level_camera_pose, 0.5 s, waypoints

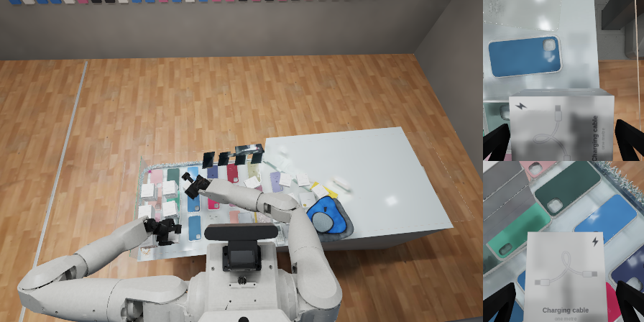R -285 1365 571, -47 82 33, 57 -1 82, 87. L -367 1368 296, 35 94 0, 2 0 -100, 88. Camera 1411, 0 88 48, 100 0 0
R429841393453582533557499582087 L408842324535594500502500400088

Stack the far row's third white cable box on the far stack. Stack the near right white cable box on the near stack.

R430834392452581533557500582090 L408839324535594500502500400090
